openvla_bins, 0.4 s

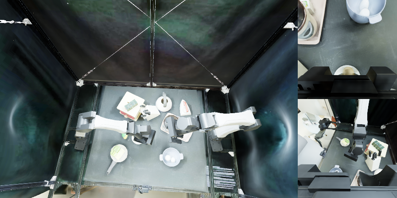R 113 198 936, -73 35 58, -11 -91 41, 74. L -58 275 1188, 36 50 79, -33 86 -39, 36. Camera 1231, -1 -40 -92

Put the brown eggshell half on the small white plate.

128 128 128 128 128 128 255 128 127 128 129 128 128 192
